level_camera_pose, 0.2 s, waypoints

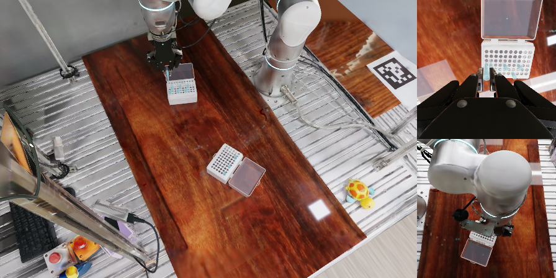R -136 856 714, 0 100 0, 99 0 16, 9. Camera 1001, 2 89 45, 100 -2 0
R466714429500600500599500516009

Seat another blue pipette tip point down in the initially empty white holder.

R466718430500600500599500515000
